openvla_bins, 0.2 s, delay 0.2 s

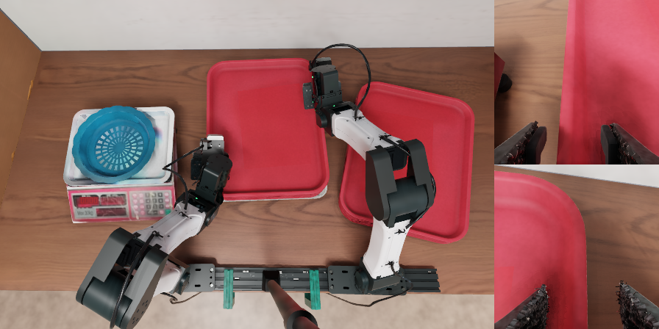R 215 -235 934, 9 -52 85, 98 -11 -17, 42. L -105 -39 878, -11 -64 76, 99 2 16, 35. Camera 916, -2 -31 -95

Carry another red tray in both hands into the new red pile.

128 128 128 128 128 128 118 128 127 128 128 128 128 103
